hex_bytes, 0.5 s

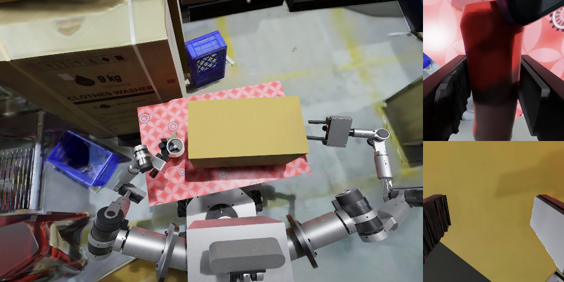R 488 921 330, -95 26 17, 4 64 -77, 72. L -281 1017 159, -4 100 -8, 89 0 -46, 36. Camera 1116, 0 96 28, 100 0 0

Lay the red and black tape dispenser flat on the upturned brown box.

8008008008008008000108B178D6F77FF801804FFF
